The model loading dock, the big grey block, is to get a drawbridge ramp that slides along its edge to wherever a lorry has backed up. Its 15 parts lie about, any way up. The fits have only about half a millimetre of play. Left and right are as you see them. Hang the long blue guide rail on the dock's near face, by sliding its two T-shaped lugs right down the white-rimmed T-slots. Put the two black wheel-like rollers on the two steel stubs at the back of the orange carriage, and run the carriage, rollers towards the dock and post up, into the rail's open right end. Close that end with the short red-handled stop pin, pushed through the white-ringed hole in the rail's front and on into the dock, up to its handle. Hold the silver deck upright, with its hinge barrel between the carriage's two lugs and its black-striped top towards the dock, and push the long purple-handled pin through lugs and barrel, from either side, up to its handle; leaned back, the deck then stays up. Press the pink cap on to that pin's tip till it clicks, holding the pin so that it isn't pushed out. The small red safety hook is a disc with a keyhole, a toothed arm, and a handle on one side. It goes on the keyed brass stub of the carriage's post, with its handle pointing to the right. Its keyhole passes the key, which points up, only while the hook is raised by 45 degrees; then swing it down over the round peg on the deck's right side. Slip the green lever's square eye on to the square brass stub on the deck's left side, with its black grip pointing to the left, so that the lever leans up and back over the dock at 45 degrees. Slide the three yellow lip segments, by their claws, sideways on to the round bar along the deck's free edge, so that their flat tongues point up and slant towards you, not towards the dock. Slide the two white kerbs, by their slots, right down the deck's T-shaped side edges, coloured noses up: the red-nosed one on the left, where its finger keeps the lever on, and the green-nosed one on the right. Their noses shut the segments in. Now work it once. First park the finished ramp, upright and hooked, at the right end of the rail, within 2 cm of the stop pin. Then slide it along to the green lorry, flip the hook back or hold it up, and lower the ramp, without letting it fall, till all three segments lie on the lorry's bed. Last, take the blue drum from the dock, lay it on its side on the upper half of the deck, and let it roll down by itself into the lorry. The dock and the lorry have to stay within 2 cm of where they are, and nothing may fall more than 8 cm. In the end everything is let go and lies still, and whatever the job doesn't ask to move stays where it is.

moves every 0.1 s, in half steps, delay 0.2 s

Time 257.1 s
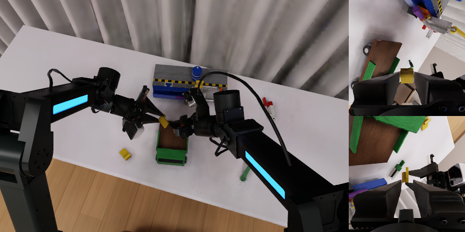C567 R500662314425560527434438457018 L493666319588546490546421540023

R486508503
R489508504
R488506502
R490504502
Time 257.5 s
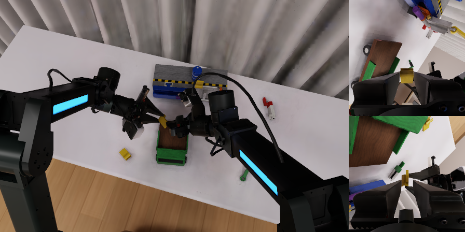C567 R498663314425561527434439456018 L493666319588546490546421540023

R490506502
R490506502
R492504501500500498482
R494500499500500498482
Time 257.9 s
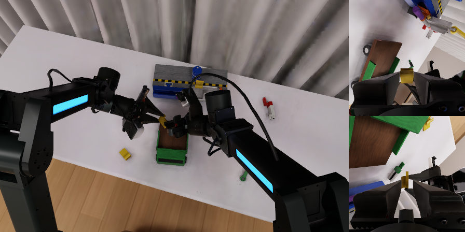C567 R497665315425561527434439456018 L493666319588546490546421540023

R496500499498500500494
R498502498
hold
hold
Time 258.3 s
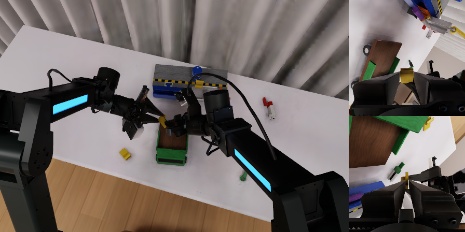C567 R496665315425561527434439455005 L493666319588546490546421540023

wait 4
L500500500500500500514
L500500500500500500511
L500500500500500500509
hold
hold
hold
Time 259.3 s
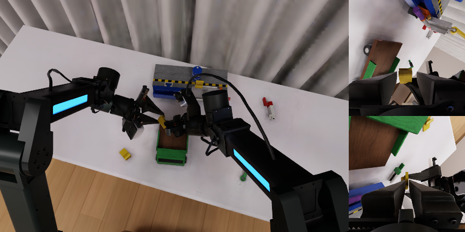C567 R495665315426561527434439456005 L493666319588546490546421541032

L488494500
L480490502
L478486502
L485488505
L491488504
L489486504
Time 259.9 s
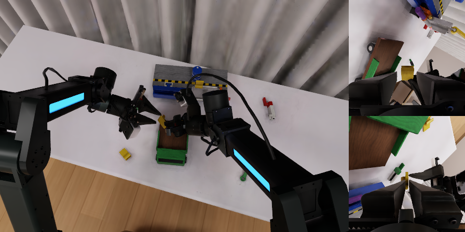C567 R496665315426561527434439456005 L490666319588546489546422542032

L487486505
L485486505
L485486505
L491488504
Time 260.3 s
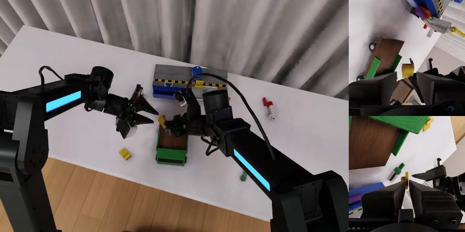C567 R496665315426561527434439456005 L489665319588546489546422542032

L496490503
L499490504
L499492504
L499492504
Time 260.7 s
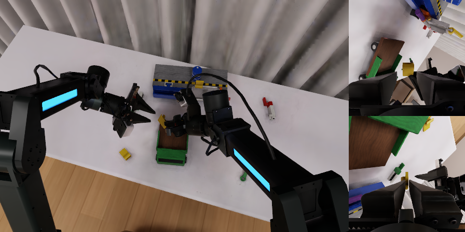C567 R496665315426561527434439456005 L487664319588546489546422542032

L498492502
L498494502
hold
hold
hold
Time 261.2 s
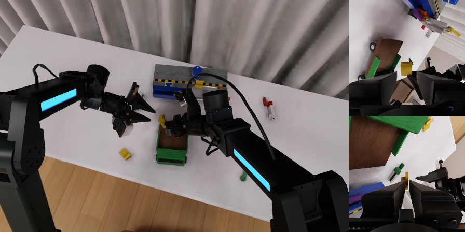C567 R496665315425561527434439456005 L487663320588546490546421541032

R523498502494506501496 L486492501500498502500
R545498502488510502496 L474486503
R576496506476520504496 L457482496497488515500
R593496505469524506496 L449486487495480525500
R606492511457532510496 L434484482490464536500
